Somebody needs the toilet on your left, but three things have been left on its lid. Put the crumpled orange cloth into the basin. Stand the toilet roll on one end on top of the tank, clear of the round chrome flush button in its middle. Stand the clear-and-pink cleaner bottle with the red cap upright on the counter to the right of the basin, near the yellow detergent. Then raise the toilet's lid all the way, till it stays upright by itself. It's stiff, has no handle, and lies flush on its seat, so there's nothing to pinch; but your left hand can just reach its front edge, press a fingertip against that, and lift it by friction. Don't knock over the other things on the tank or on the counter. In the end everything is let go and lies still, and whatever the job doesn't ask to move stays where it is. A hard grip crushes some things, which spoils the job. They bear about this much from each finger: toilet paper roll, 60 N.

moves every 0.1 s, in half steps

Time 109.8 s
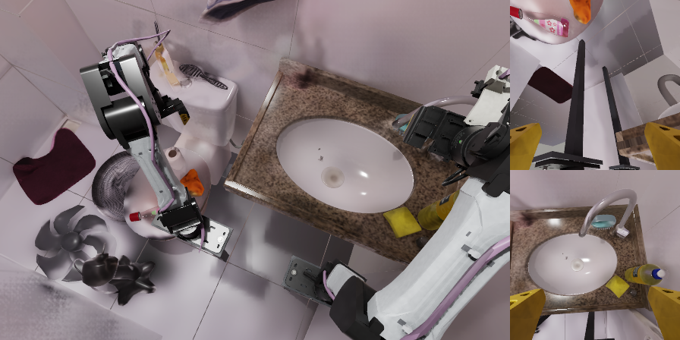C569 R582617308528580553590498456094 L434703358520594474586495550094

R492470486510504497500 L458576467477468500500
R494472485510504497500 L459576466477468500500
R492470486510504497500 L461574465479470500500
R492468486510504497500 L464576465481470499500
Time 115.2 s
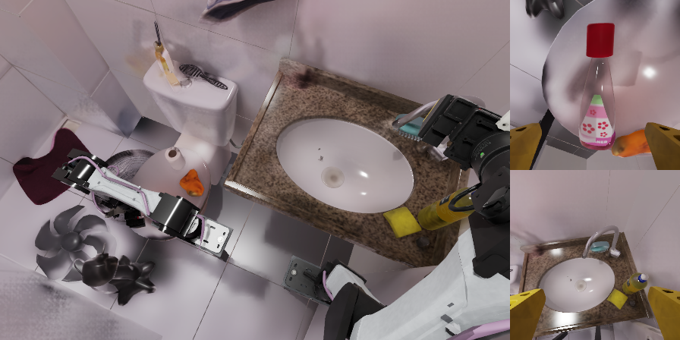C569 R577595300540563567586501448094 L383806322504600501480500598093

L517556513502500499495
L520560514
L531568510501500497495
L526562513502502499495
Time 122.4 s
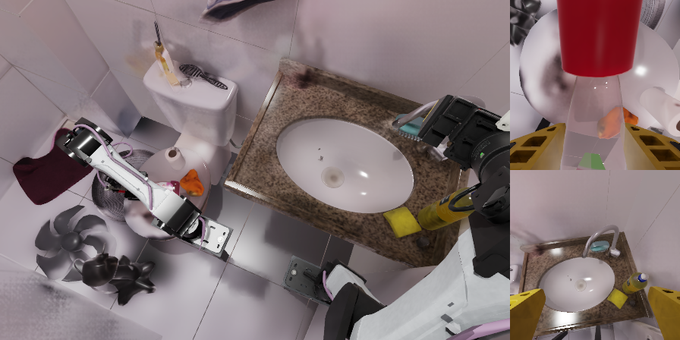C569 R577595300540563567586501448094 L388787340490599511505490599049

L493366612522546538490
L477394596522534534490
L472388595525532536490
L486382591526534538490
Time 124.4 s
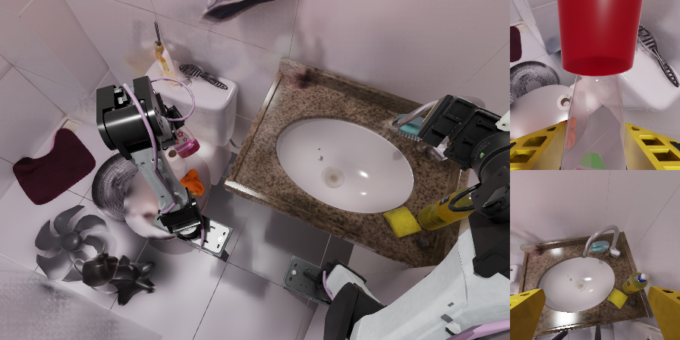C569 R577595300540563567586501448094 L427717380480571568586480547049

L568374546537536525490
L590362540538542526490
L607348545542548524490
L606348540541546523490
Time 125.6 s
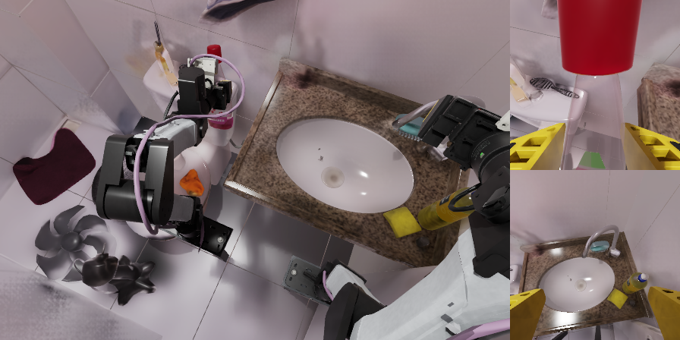C569 R577595300540563567586501448094 L474678385521547586598490481049

L587390498535532501490
L588386496537534500490
L590382492538534499490
L590384487539534496490
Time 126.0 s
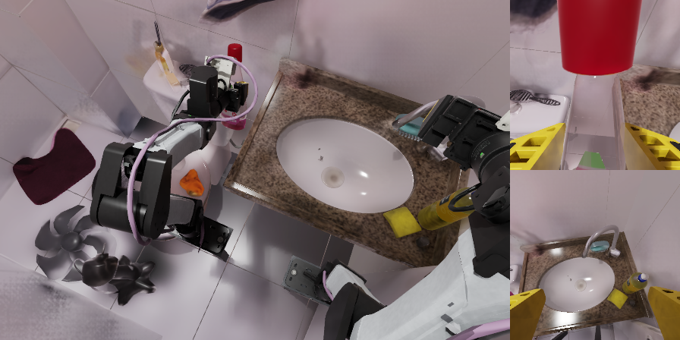C569 R577595300540563567586501448094 L487673381535543583593492465049

L589388483538532494490
L589390479537532492490
L589392474536532491490
L589394470537532488490
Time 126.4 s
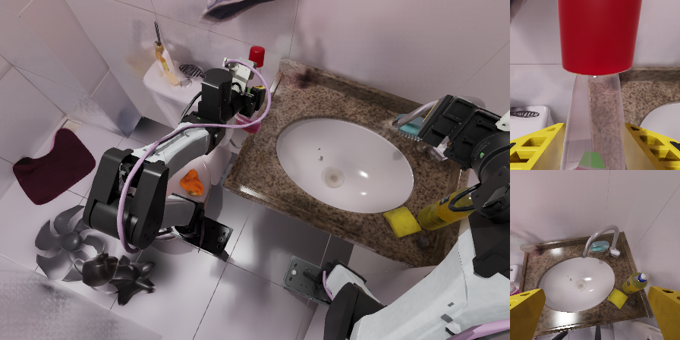C569 R577595300540563567586501448094 L498669376546540579588492452049

L589394470537532488490
L587398466536532486490
L586398464537532483490
L586396462537532481490
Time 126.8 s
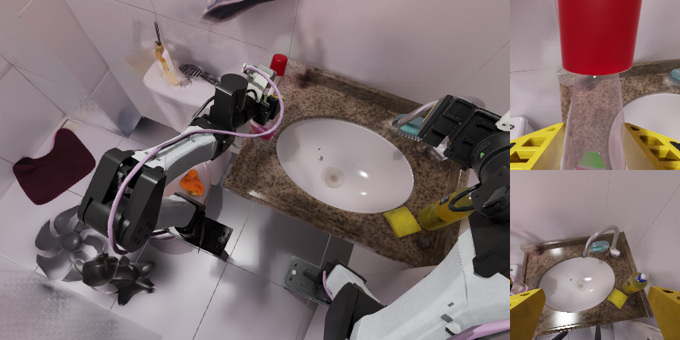C569 R577595300540563567586501448094 L511668369559539571579492439049

L588396461537532481490
L589398458536530479490
L586402457535530477490
L586406457534530476490
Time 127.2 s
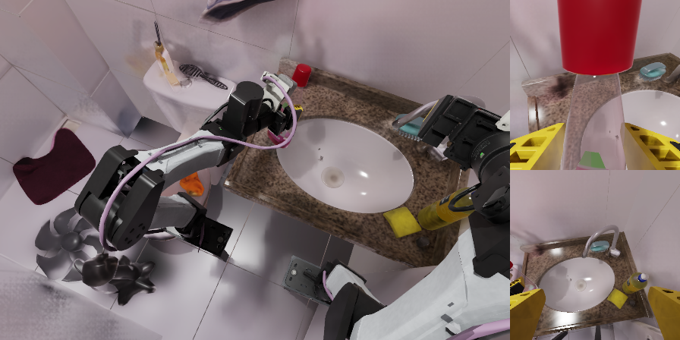C569 R577595300540563567586501448094 L523665360570535562568493427049

L585412460532528475490
L587418459530528476490
L588418456529530474490
L588414456528530472490
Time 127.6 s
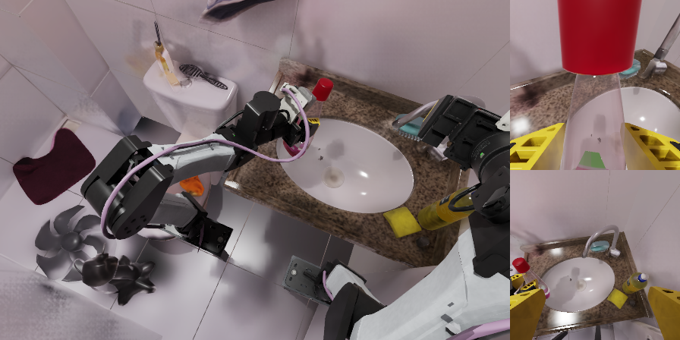C569 R577595300540563567586501448094 L535666352579533551556493418049

L589408458529528470490
L592404456529528467490
L594404455528530465490
L591406454527530466490
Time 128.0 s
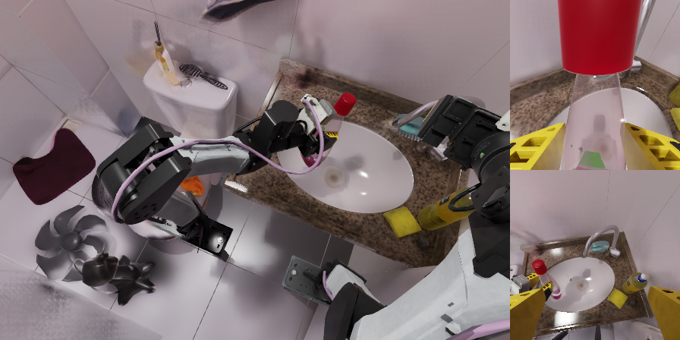C569 R577595300540563567586501448094 L547668343587530540544493410049

L591404457524528465490
L594402455524528465490
L594404455524530465490
L595406457523528464490
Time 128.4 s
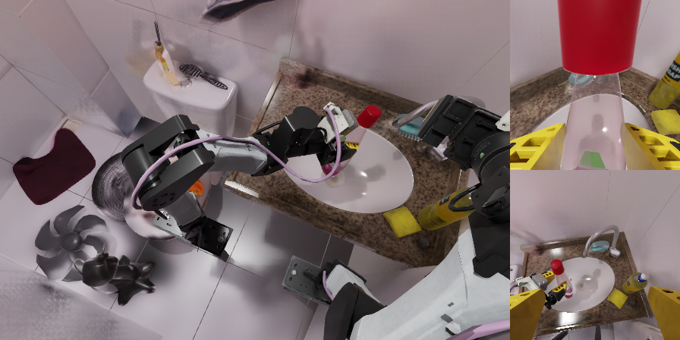C569 R577595300540563567586501448094 L561667335593527526529492405049

L596410458521528465490
L596410458521526465490
L597410460521526465490
L596410463521524465490
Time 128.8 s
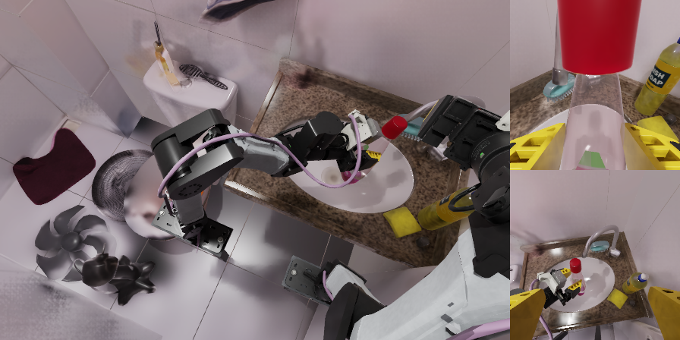C569 R577595300540563567586501448094 L573668330596524516518492402049

L597412465518524464490
L597416465518522464490
L597418465517522465490
L597420467517522465490
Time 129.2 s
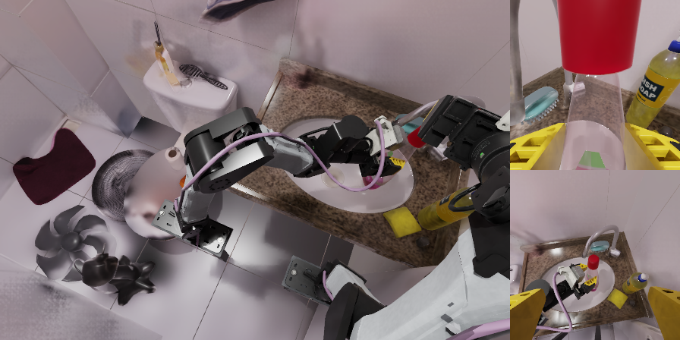C569 R577595300540563567586501448094 L589668324598520505507493401049

L596420470515520466490
L595424473515518466490
L595426473514518469490
L592430475513516470490
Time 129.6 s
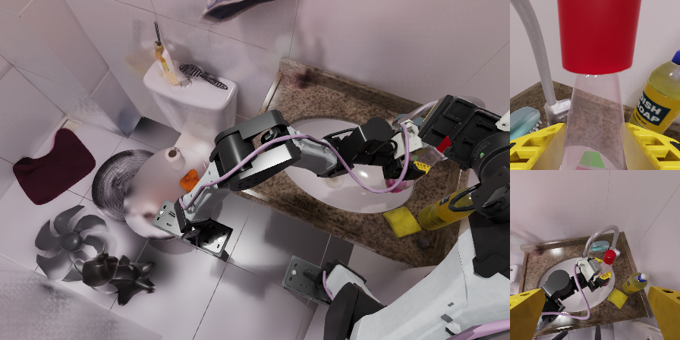C569 R577595300540563567586501448094 L604668322599515498499494400049

L580432479512514472490
L569436483512510472490
L556438486511510475490
L548438486509508476490
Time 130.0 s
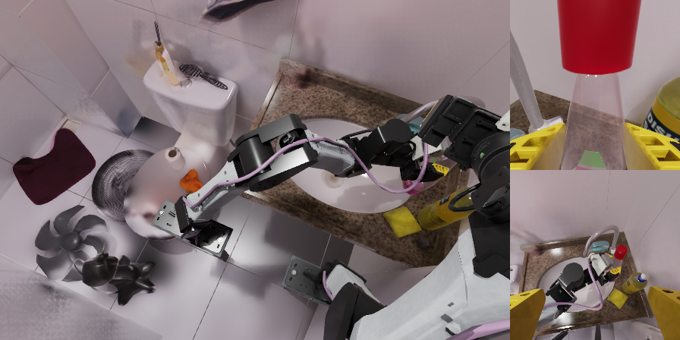C569 R577595300540563567586501448094 L614669321599513494495494400049

L533436485510508478490
L529434486510506478490
L527432487509506476490
L530432487509506476490
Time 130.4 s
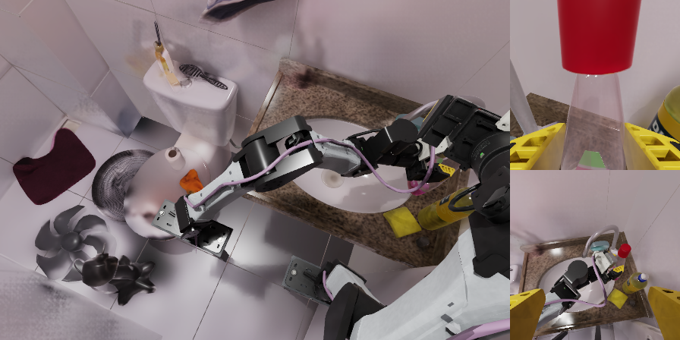C569 R577595300540563567586501448094 L618669320599513493494494400049

L530436487509506476490
L528436488509506476490
L528434488509506476490
L524434489509506476490
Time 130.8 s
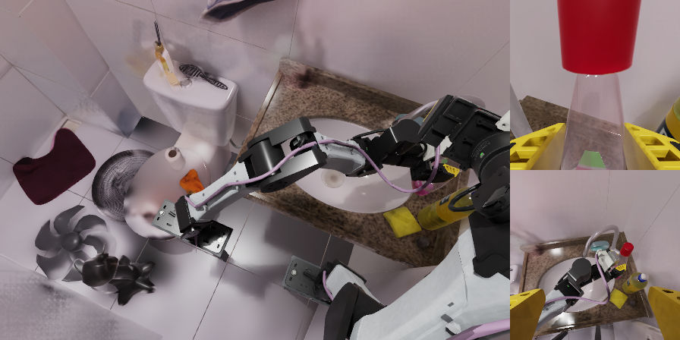C569 R577595300540563567586501448094 L621670320599512492493494400049

L516432488509506476490
L511430487509504476490
L511430487509504476490
L509430488509504476490
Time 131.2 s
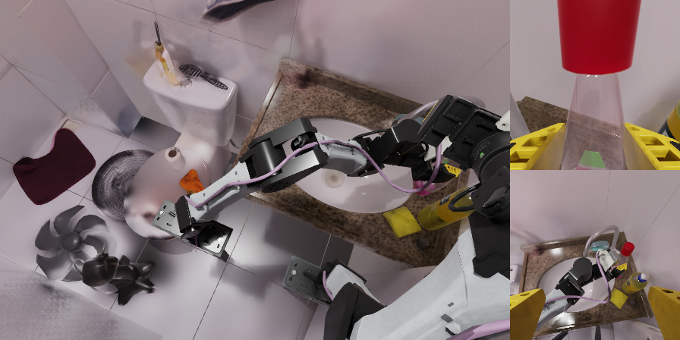C569 R577595300540563567586501448094 L621670320599512492492494400049

L510430490509504476490
L508434491509504479490
L506442494510502481490
L502456496507502484490
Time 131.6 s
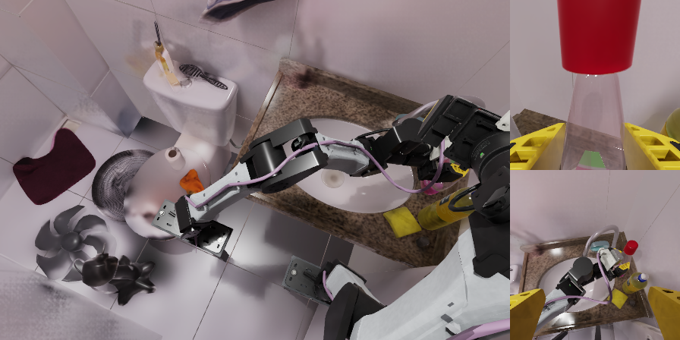C569 R577595300540563567586501448094 L623665319599506490490497400049

L500470500506500490490
L498480501503500494490
L498486501
L498488501
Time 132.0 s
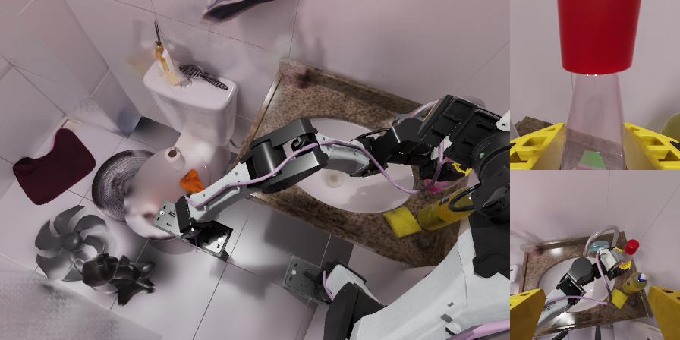C569 R577595300540563567586501448094 L623663319599503490490499400049

L498492501
L498492501
L498492501
L498492501
L498494501
L498494501
L498494501
L498494501
L498494501
L498494501
L498494501
hold
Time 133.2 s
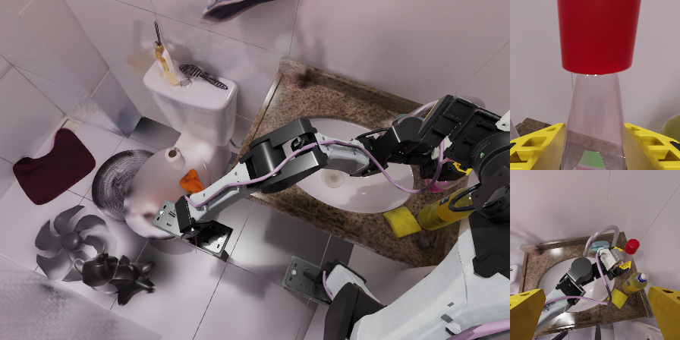C569 R577595300540563567586501448094 L623662319599503490490500400049

hold
L500504500
L500506500
L500506500
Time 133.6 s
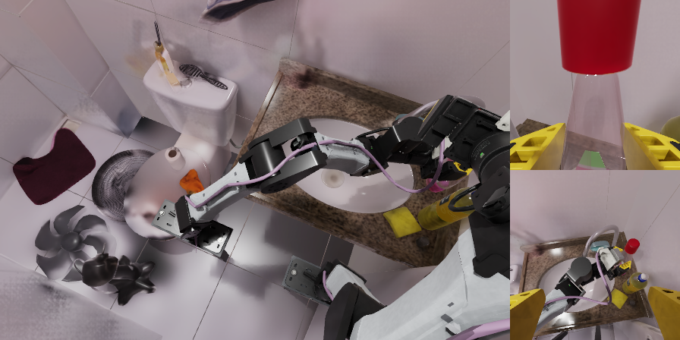C569 R577595300540563567586501448094 L623661319599502490490500400049

L501506502
L500504500
L500504500
L507518500
L515532498
L513532499
L517544497
L517562497
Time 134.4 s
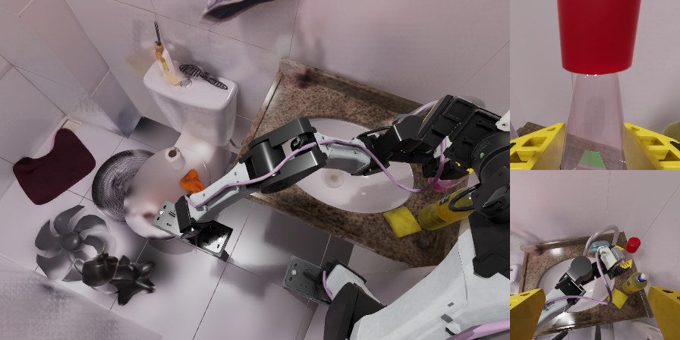C569 R577595300540563567586501448094 L623660319599501490490500401049

L519574496
L517572497
L514566496
L512558497
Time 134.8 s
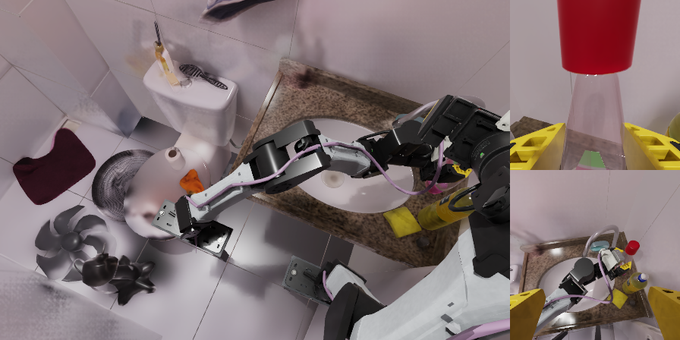C569 R577595300540563567586501448094 L624665319599503490490500401049

L510552497
L510554497
L510556497
L510560497
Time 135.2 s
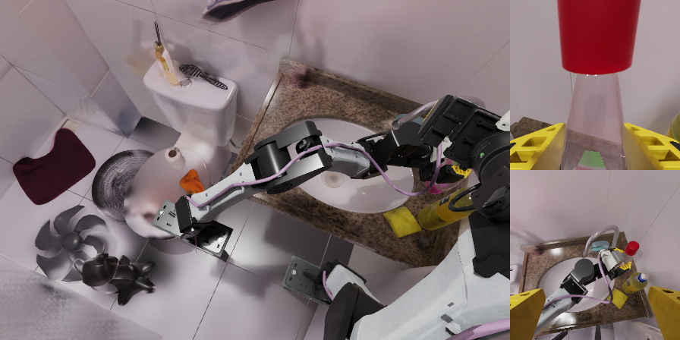C569 R577595300540563567586501448094 L624666319599501490490500401049

L510558497
L510554497
L509548495
L507544496
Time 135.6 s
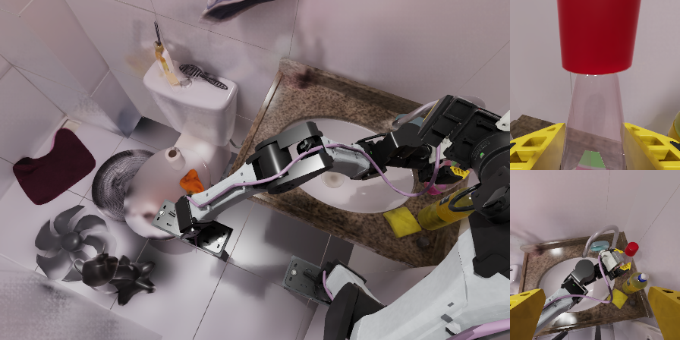C569 R577595300540563567586501448094 L625667319599502490490500401049

L507544496
L507544496
L505542497
L503530498
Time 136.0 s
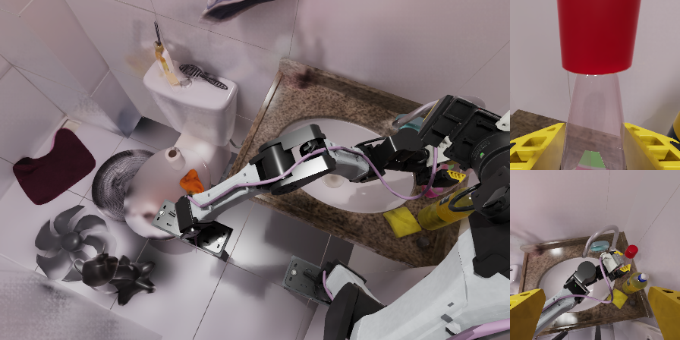C569 R577595300540563567586501448094 L625672318599503489489500401049

L503508501
hold
hold
L501506502
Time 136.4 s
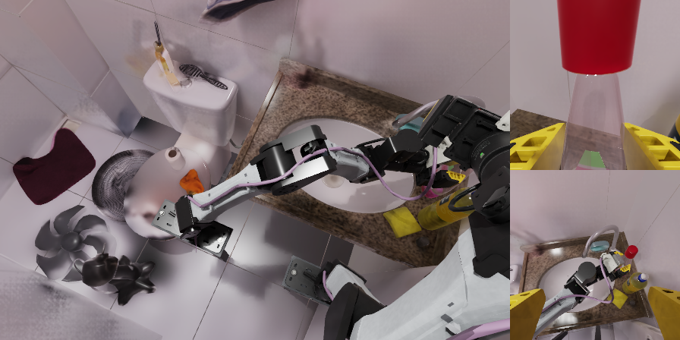C569 R577595300540563567586501448094 L626673318599502490490500401049

L498512501
L498516501
L498520501
L498524501
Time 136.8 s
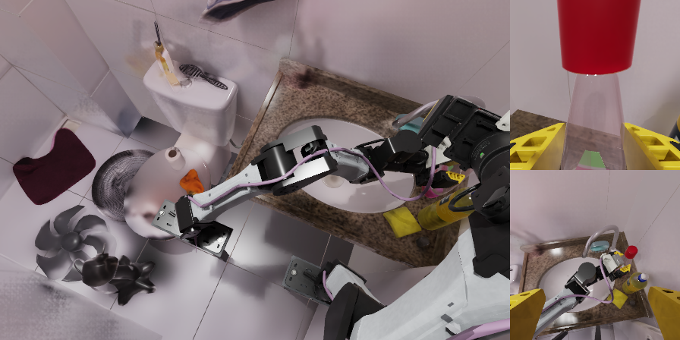C569 R577595300540563567586501448094 L626673318599501490490500401049

L498530501
L498534501
L498538501497500506490
L498538501498500508490
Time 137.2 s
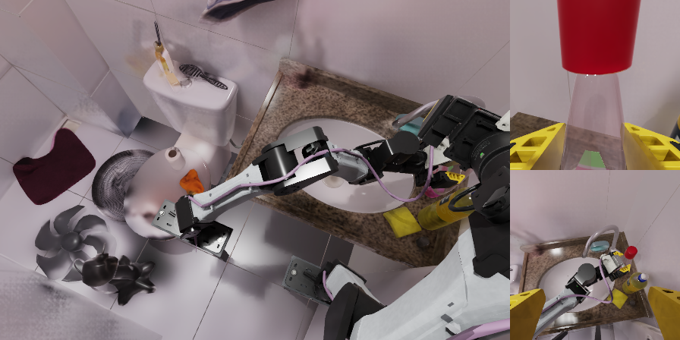C569 R577595300540563567586501448094 L626673318599498490490501401049

L500500500500500500490
hold
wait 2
L506502503499500505490
L512500505495500512490
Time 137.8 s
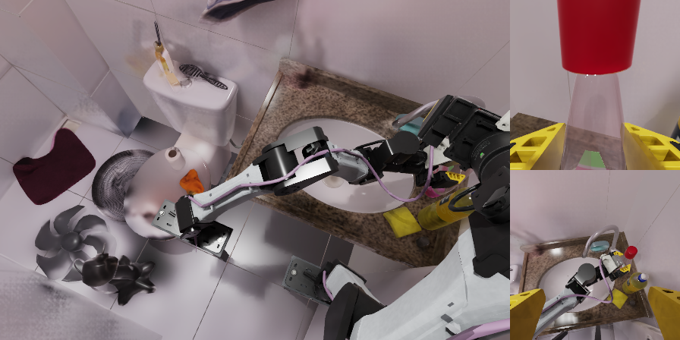C569 R577595300540563567586501448094 L626672318599498490490501401049

L512502505497500511521
L506508503496500509521
L501516502496500509519
L498526501497500511500
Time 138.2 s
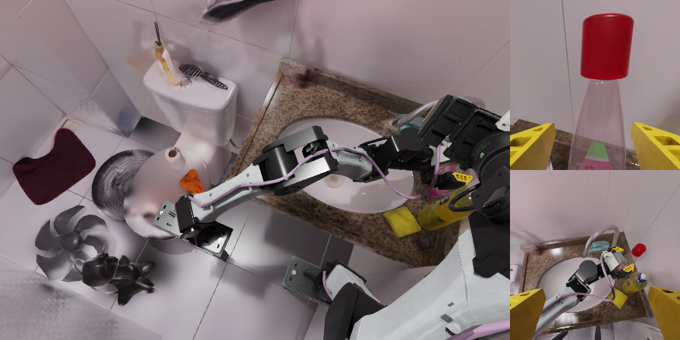C569 R577595300540563567586501448094 L628670319599498490490502401069

L498528501495500512500
L498528501495500512500
L467522503496492514500
L438514504496486514500
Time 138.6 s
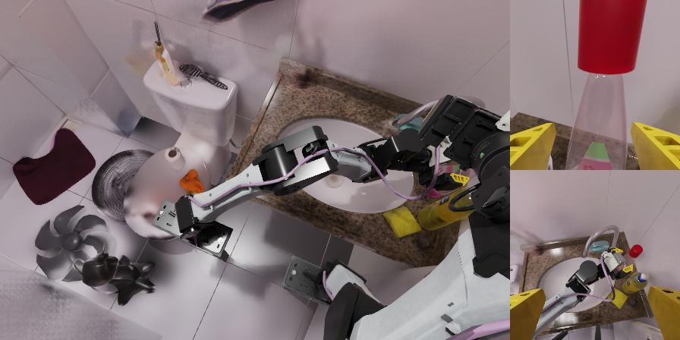C569 R577595300540563567586501448094 L627672319600501490490500400069

L431504505498486513500
L428460507502482503500
L424434512503480498500
L410438513504478500500
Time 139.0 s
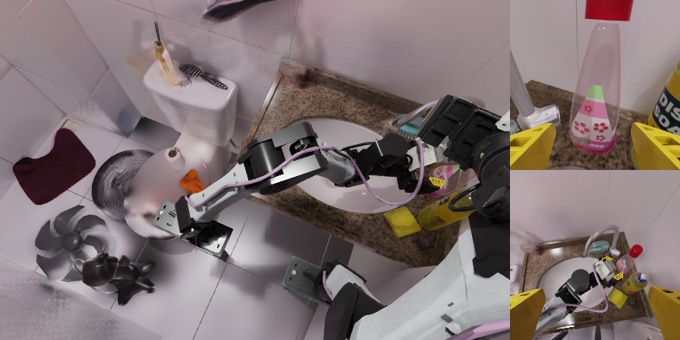C569 R577595300540563567586501448094 L613678319599514499500497400069

L410446515504478502500
L407460519501478506500
L407470519501478509500
L405480523501478513500
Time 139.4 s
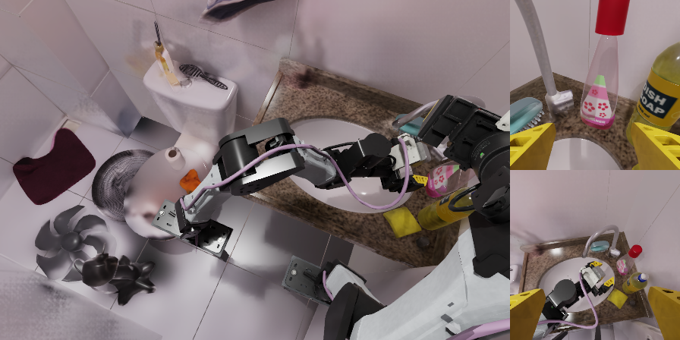C569 R577595300540563567586501448094 L600673319598519509509497400069

L402486531499476514500
L403490535498474517500
L401498541498474517500
L402502543497474518500
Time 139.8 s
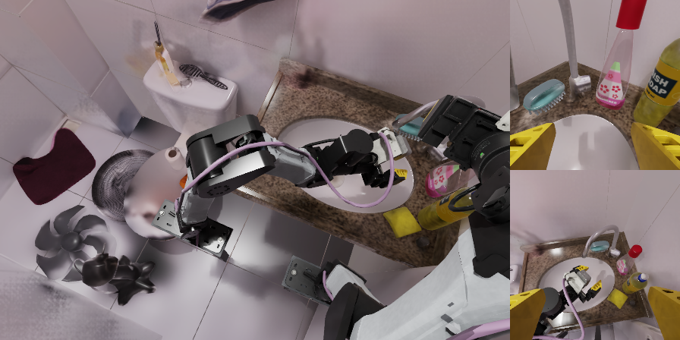C569 R577595300540563567586501448094 L586671324595526520521498402069

L403508544497474518500
L402512547495474519500
L404514546495474519500
L405516548494474517500
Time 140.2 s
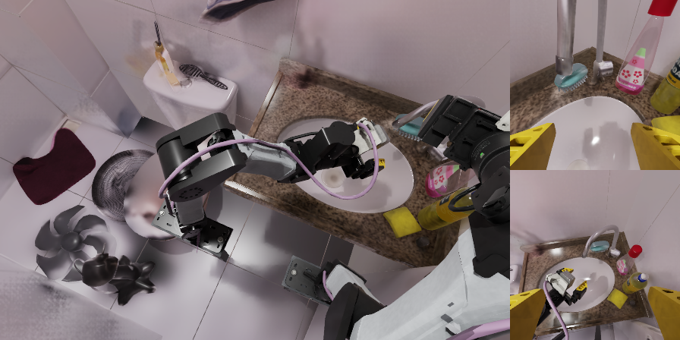C569 R577595300540563567586501448094 L573672331589534531533499406069

L405520548494474517500
L406524550494474517500
L408526549494474517500
L409526550493474516500
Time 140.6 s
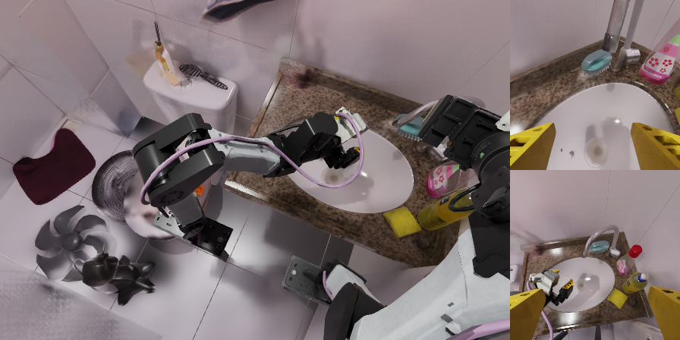C569 R577595300540563567586501448094 L561674339581541541545500411069

L408526549493474516500
L410528548492476514500
L410530548492476514500
L412530548491476512500
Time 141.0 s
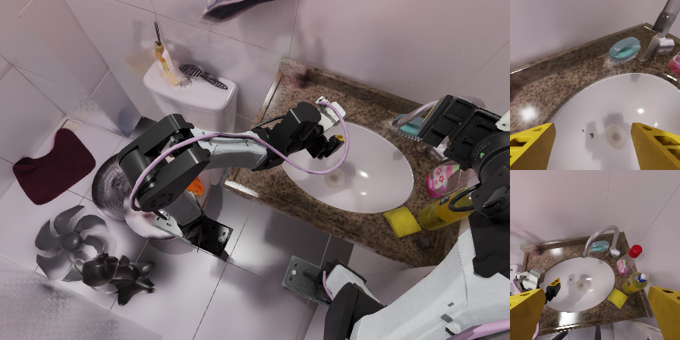C569 R577595300540563567586501448094 L548677349572548550557500418069

L414532547491476512500
L414530543492476509500
L413530541492476509500
L412530539492476509500
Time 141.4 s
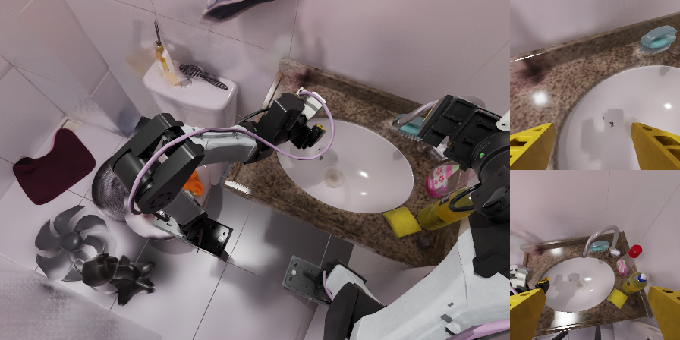C569 R577595300540563567586501448094 L536681357563553557567501426069

L411528538492476509500
L411530533491476508500
L411530530491476508500
L413532529489476509500
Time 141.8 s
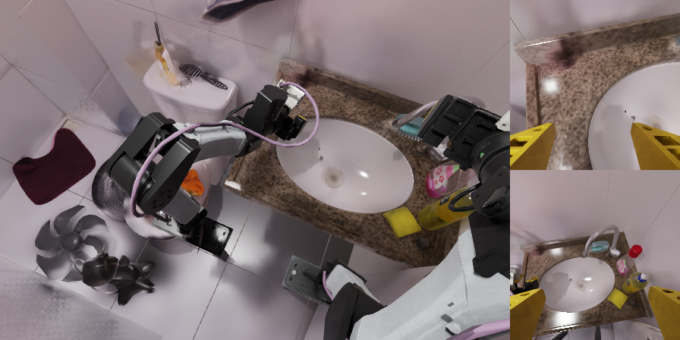C569 R577595300540563567586501448094 L523685365552558563577501436069

L413532529489476509500
L414534527490476506500
L413538525488476507500
L412544523488476507500
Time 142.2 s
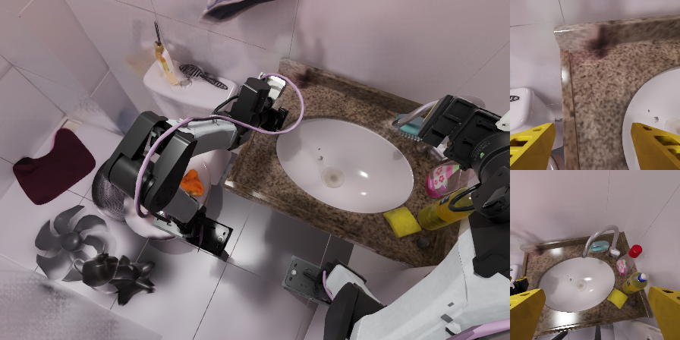C569 R577595300540563567586501448094 L511687372541561568585501448069

L414548522486476508500
L414554519483478507500
L415556517483478507500
L417554516485478506500
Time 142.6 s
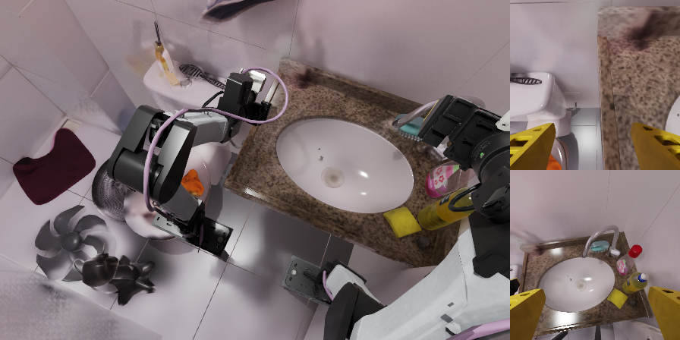C569 R577595300540563567586501448094 L497693379529566570592501461069

L419552516487478505500
L420552518486478504500
L421548520488478503500
L424544525491478501500
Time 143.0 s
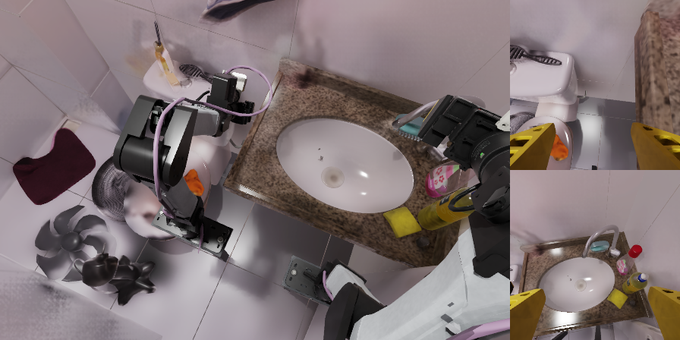C569 R577595300540563567586501448094 L483701382517572567596501474069

L427536530496480500500
L429532534497480499500
L429532534497480499500
L431534533497482499500
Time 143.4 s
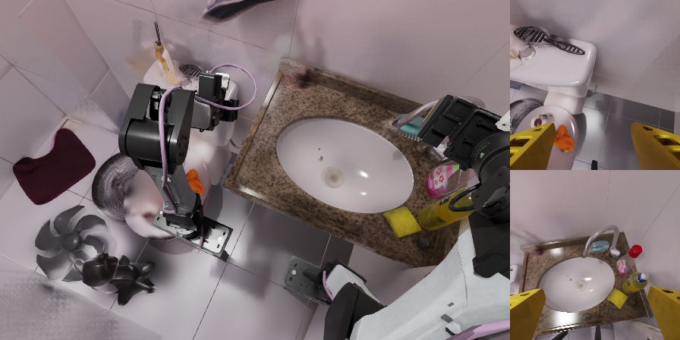C569 R577595300540563567586501448094 L471708386508575565599501487069

L432538530497482499500
L432542526497482499507
L432546523497484499507
L432546523497484499500
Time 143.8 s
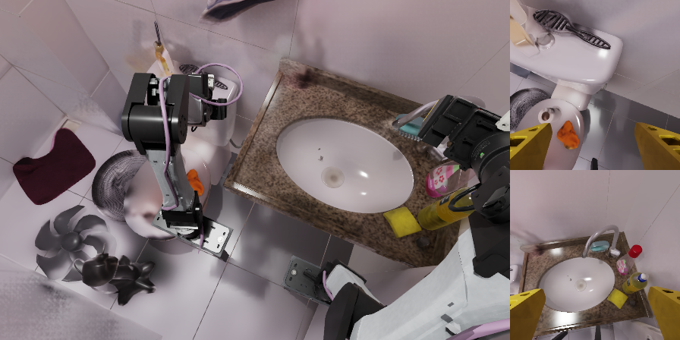C569 R577595300540563567586501448094 L459716390500578563600501498075

L434550522499484498500
L436550521499484498500
L437552518499486498500
L437556515499486498505
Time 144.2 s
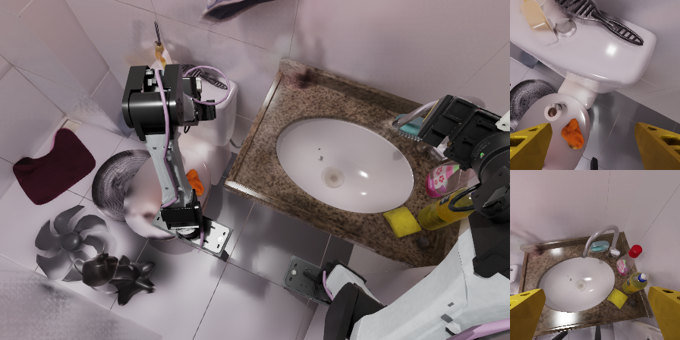C569 R577595300540563567586501448094 L448725393494580560600501509076

L438558513499486498505
L442562511499488498500
L446566506499488498500
L446568503502488499500
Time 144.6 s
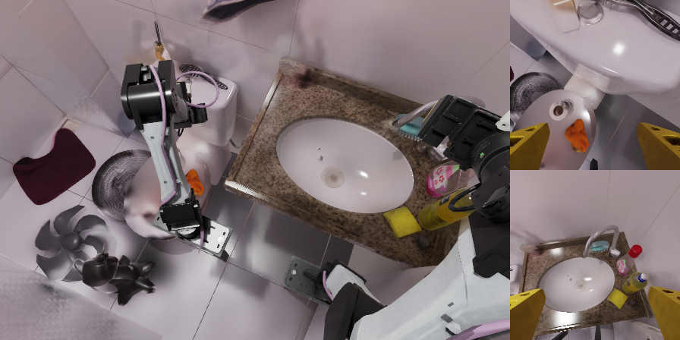C569 R577595300540563567586501448094 L439736394489581558598501518080

L448568502502490499500
L451570498502490499505
L452572497502490499505
L456572495502492499500
